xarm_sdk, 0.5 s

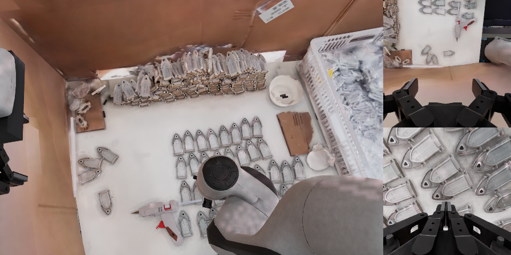R 292 -28 45, 1 0 -100, -91 41 -1, 1. L 358 274 511, -4 2 -100, -100 0 4, 85. Camera 215 44 901, 31 -6 -95, -19 -98 0
right.set_servo_cartesian([291.7, -27.9, 44.9, -179.2, 0.2, -114.4])
right.set_gripper_position(12)
left.set_servo_cartesian([357.8, 273.9, 511.1, 177.7, 1.1, -89.9])
left.set_gripper_position(850)

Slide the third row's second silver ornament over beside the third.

right.set_servo_cartesian([305.6, 5.6, 46.9, -179.9, -0.3, -114.9])
right.set_gripper_position(0)
left.set_servo_cartesian([357.8, 274.0, 511.0, 177.8, 1.1, -89.9])
